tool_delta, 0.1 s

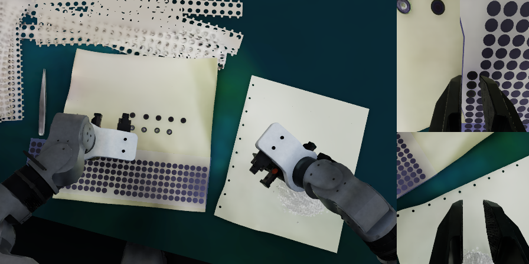R 108 777 103, -50 77 40, 64 1 77, 18. L -188 847 115, 1 100 -1, -10 -1 -99, 15. Camera 864, 0 98 17, 100 0 0

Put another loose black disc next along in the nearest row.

R500500500500500500501 L499501502500499500486
